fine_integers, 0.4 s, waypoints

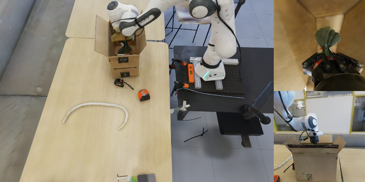R 604 -108 202, -16 -11 -98, 98 9 -17, 15. Camera 459 793 1175, 3 -46 -88, -100 -7 0
60424,-10842,20247,-20667,-22936,2965,1452

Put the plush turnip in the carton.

59893,-11312,10067,-20346,-22684,3807,0
